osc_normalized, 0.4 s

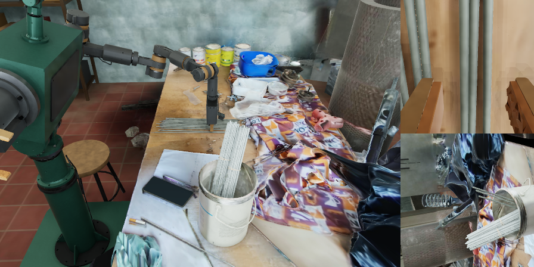R 182 -495 497, 92 0 -39, -39 -2 -92, 72. L 554 249 30, 0 0 -100, -7 -100 0, 22. Camera 469 -833 772, 3 81 -58, 100 -3 0

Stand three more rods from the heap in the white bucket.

[0.000, 0.000, 0.000, 0.000, 0.000, 0.000, -0.98, 0.002, -0.008, -0.029, 0.000, 0.000, 0.000, 0.39]
